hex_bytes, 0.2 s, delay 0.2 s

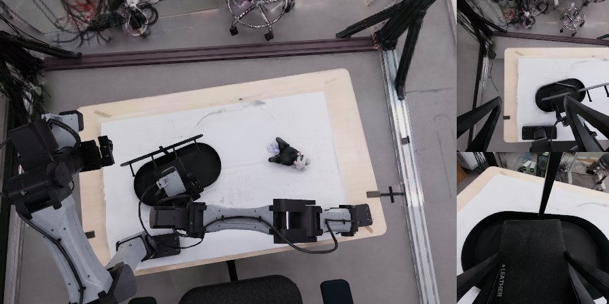R -168 973 93, -34 68 65, 87 -2 49, 88. L -337 732 151, -5 89 46, 99 -2 16, 98. Camera 1040, 0 98 19, 100 0 0

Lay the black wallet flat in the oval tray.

7B07F285880F80B80B551800800800800800800000
